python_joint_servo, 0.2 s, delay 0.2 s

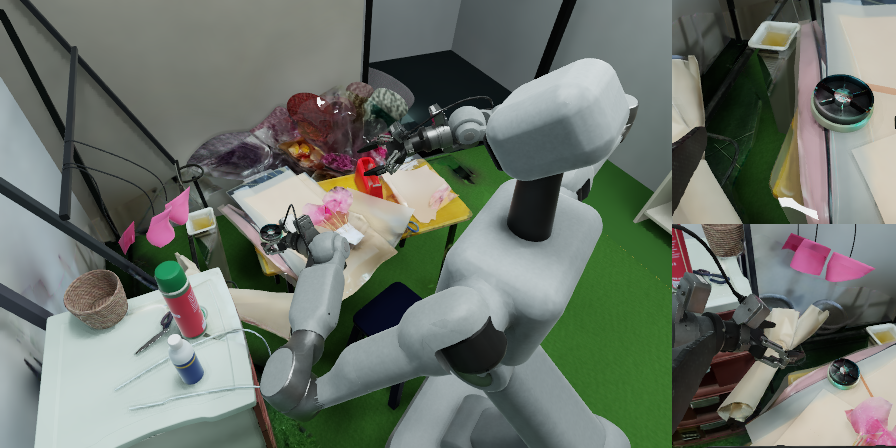R joints 5 -4 -40 129 85 -14 -12, 461 -145 433, 65 68 -34, 72 -69 0, 100. L joints 15 -58 41 -100 -78 19 -56, 635 50 181, 83 -11 -54, -14 -99 -2, 99. Camera -47 593 1135, 43 -54 -73, -78 -63 0
right.servo_j([0.081, -0.078, -0.694, 2.245, 1.491, -0.245, -0.215])
right.gripper.move(0.100)
left.servo_j([0.262, -1.009, 0.710, -1.747, -1.356, 0.328, -0.981])
left.gripper.move(0.099)

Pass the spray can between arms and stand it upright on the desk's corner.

left.servo_j([0.349, -0.898, 0.689, -2.045, -1.265, 0.225, -1.230])
left.gripper.move(0.100)
